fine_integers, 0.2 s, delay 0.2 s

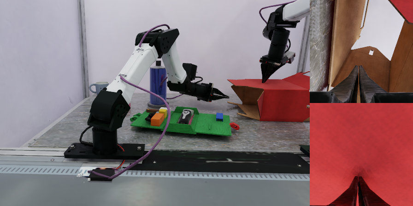R 418 -260 140, 22 2 -98, -76 -63 -18, 0. L 438 -108 60, 28 -92 -25, 17 -21 96, 0. Camera -551 157 300, 96 4 -26, 4 -100 0
41821,-25991,13953,-27251,12988,-2847,0,43754,-10819,5993,17932,3603,1398,0

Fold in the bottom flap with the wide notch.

41474,-26309,12960,-27505,12965,-2540,0,42805,-13061,14250,16736,1939,1725,0
